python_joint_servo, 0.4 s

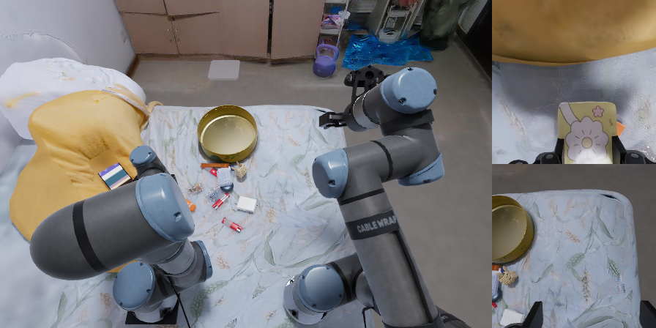R joints -72 -53 -109 -78 82 16, 374 -308 476, 51 2 -86, 0 -100 -3, 87. L joints -65 -87 -145 -42 83 -65, 347 231 55, 0 -13 -99, 100 0 0, 43. Camera -133 -48 1048, 55 0 -83, 1 -100 0
right.servo_j([-1.256, -0.933, -1.895, -1.369, 1.435, 0.279])
right.gripper.move(0.087)
left.servo_j([-1.139, -1.520, -2.524, -0.727, 1.454, -1.136])
left.gripper.move(0.043)

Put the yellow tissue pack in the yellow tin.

left.servo_j([-1.125, -1.424, -2.476, -0.872, 1.455, -1.122])
left.gripper.move(0.004)
